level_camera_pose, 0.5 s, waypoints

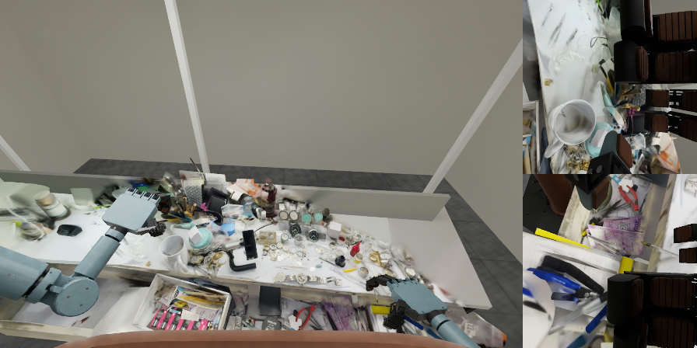R 390 773 261, -21 94 -28, -21 -32 -92, 103, tips -76 -56 119, -103 -169 115, -83 -188 108, -14 -81 61, 5 -92 52. L -325 544 453, -3 97 25, -10 -25 96, 34, tips -72 78 104, -74 120 110, -52 134 110, -12 83 61, 8 92 53. Base. Camera 794, 0 63 78, 100 1 0
R598693315479594472479468408103t500500500i500500500m500500500r500500500l500500500 L419636363497597525490475596034t500500500i500500500m500500500r500500500l500500500 B500500500

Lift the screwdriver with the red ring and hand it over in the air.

R597693314479594472479467408102l500500501 L419636363497597525490475596036t500501499m500499500
